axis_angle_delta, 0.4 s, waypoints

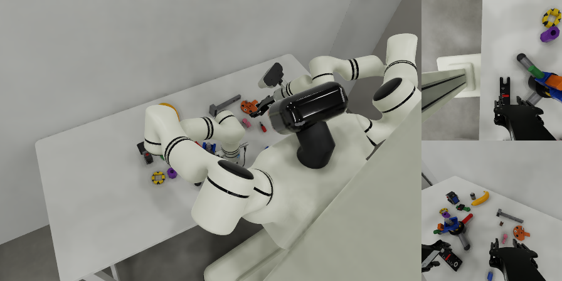R 376 -159 152, 48 26 -84, 48 -88 1, 45. L 233 26 53, 0 -12 -99, 100 1 0, 47. Camera -176 348 1035, 48 -27 -83, -49 -87 0

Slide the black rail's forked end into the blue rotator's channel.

right position: 0.0 0.0 0.0; gripper: 4.6
left position: -0.3 -0.6 -4.0; rotation: -0.70 -0.21 -0.68 0.2; gripper: 4.7
